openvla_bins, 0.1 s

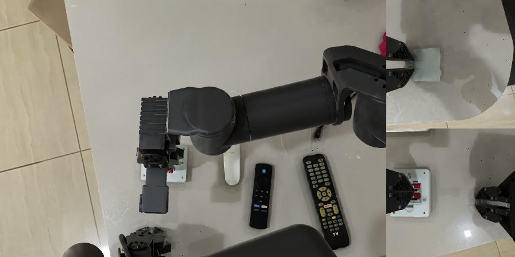R -68 74 992, 0 30 95, -100 -4 1, 0. L -90 227 1032, 0 -4 100, -100 -2 0, 13. Camera 1074, 0 -22 -98

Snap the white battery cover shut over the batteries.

129 127 127 125 122 134 94 128 128 123 127 127 128 0
